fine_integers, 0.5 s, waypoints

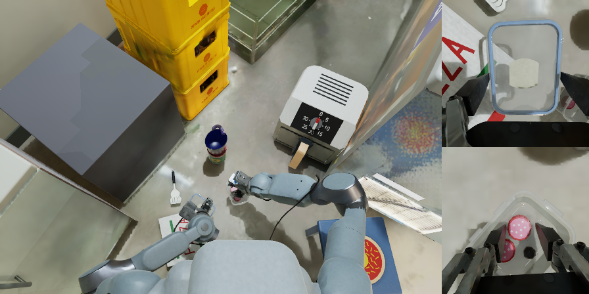R 430 -15 23, 18 33 -93, 88 -47 0, 43. L 319 135 90, 40 8 -91, 78 -56 29, 91. Camera 74 31 1449, 37 2 -93, 2 -100 -1
42998,-1536,2345,-24906,-14959,-4889,4294,31938,13454,9046,26027,14169,6012,9119

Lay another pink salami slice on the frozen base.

42864,-1538,2139,-24968,-14863,-4828,3292,31967,13363,9101,26044,14119,6049,5076
